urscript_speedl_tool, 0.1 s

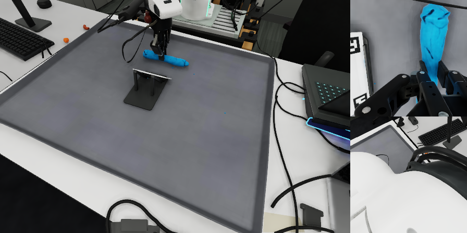R -41 394 547, 1 100 0, 33 -1 94, 21. Camera 418, 1 83 56, 100 -2 0

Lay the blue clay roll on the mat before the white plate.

speedl(in_tool([0.000, 0.000, 0.000, 0.00, 0.00, 0.00]), a=5)
rq_move(255)
